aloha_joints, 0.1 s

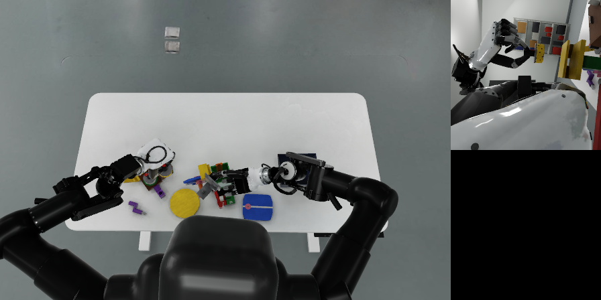R joints 83 -34 -19 90 53 3 -26, 356 10 224, 16 98 10, 12 8 -99, 15, tips -19 118 200, -20 161 220, -32 110 174, -53 115 167, -72 125 156. L joints -69 55 -14 -110 97 -26 13, 383 163 236, -12 -12 -99, 76 -65 -1, 14, tips 30 117 189, 33 168 199, 39 126 149, 60 131 142, 82 135 135. Camera 15 -40 1221, 40 1 -92, -2 -100 -2
[-1.198, 0.956, -0.237, -1.927, 1.691, -0.457, 0.230, 0.16, 0.030, 0.117, 0.189, 0.033, 0.168, 0.199, 0.039, 0.126, 0.149, 0.060, 0.131, 0.142, 0.082, 0.135, 0.135, 1.454, -0.592, -0.334, 1.572, 0.930, 0.054, -0.447, 0.16, -0.019, 0.118, 0.200, -0.020, 0.161, 0.220, -0.032, 0.110, 0.174, -0.053, 0.115, 0.167, -0.072, 0.125, 0.156]

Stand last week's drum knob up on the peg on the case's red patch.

[-1.164, 0.953, -0.231, -1.909, 1.675, -0.431, 0.273, 0.00, 0.030, 0.117, 0.190, 0.033, 0.168, 0.199, 0.039, 0.126, 0.149, 0.060, 0.131, 0.142, 0.082, 0.135, 0.135, 1.454, -0.592, -0.334, 1.572, 0.930, 0.054, -0.447, 0.00, -0.019, 0.118, 0.200, -0.020, 0.161, 0.220, -0.032, 0.110, 0.174, -0.053, 0.115, 0.167, -0.072, 0.125, 0.156]
